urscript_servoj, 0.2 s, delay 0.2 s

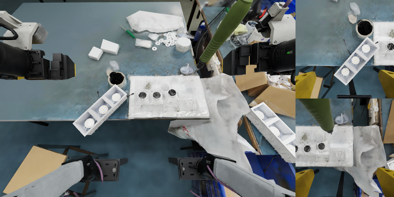R joints -12 76 98 -82 -7 -12, 276 -274 314, 51 1 -86, 2 -100 1, 94. L joints 13 77 97 -83 5 11, 274 277 302, 46 2 -89, 2 -100 -1, 94. Camera 58 4 556, 44 -1 -90, -1 -100 0
servoj([-0.2166, 1.3263, 1.7170, -1.4398, -0.1141, -0.2143]) # right
rq_move(0) # right
servoj([0.2275, 1.3384, 1.6918, -1.4479, 0.0883, 0.1853]) # left
rq_move(0) # left

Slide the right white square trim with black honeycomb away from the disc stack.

servoj([-0.0966, 1.2900, 1.5701, -1.3601, -0.0616, -0.1331]) # right
rq_move(9) # right
